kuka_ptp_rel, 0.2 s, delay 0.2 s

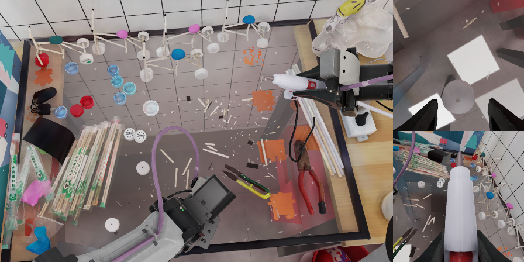R joints -17 102 94 -81 -65 -107, 357 -180 281, 27 87 -42, 95 -16 28, 24. L joints -52 91 41 -29 -5 -22, 183 22 25, 19 -11 -98, -49 -87 0, 44. Camera 56 28 853, 38 -3 -93, -8 -100 0

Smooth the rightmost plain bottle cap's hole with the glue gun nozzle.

R: GRIP(9.3)
L: PTP_REL {A1 0.03, A2 0.06, A3 0.02, A4 0.07, A5 0.01, A6 0.03}
L: GRIP(44.2)
